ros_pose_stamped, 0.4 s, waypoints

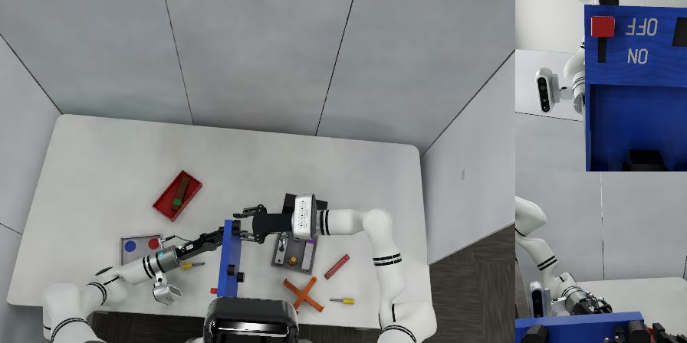R 331 36 274, 2 94 -34, 100 -2 0, 37. L 319 63 219, 41 -90 15, 0 -17 -99, 33. Camera 53 -22 1323, 37 2 -93, 6 -100 0
right_pose: {position: {x: 0.3309, y: 0.0359, z: 0.2738}, orientation: {x: -0.585, y: -0.572, z: -0.411, w: 0.402}}
right_gripper: {position: 0.0369}
left_pose: {position: {x: 0.3192, y: 0.0628, z: 0.2190}, orientation: {x: -0.161, y: 0.631, z: -0.747, w: 0.134}}
left_gripper: {position: 0.0332}

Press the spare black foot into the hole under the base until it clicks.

right_pose: {position: {x: 0.3297, y: 0.0083, z: 0.2829}, orientation: {x: -0.584, y: -0.573, z: -0.410, w: 0.403}}
right_gripper: {position: 0.0381}
left_pose: {position: {x: 0.3198, y: 0.0631, z: 0.2193}, orientation: {x: -0.161, y: 0.631, z: -0.747, w: 0.135}}
left_gripper: {position: 0.0197}
